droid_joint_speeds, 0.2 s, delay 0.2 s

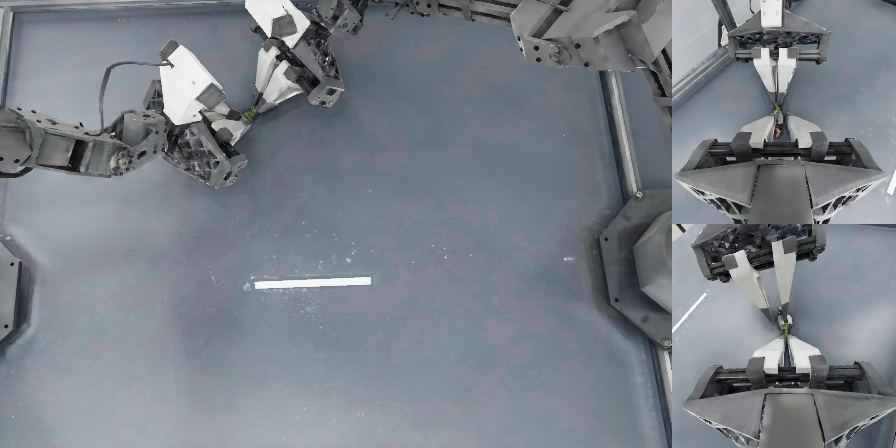R joints -43 51 -21 -120 -64 79, 254 62 17, -47 64 -61, 85 52 -11, 3. L joints 26 13 45 -30 -17 21, 216 98 33, 46 -58 -67, -78 -62 -1, 17. Camera -147 -23 798, 28 -1 -96, -4 -100 0

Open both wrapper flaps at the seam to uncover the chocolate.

[0.00, 0.00, 0.00, 0.00, 0.00, 0.00, 1.00, 0.00, -0.01, 0.01, 0.01, 0.00, 0.00, 0.71]
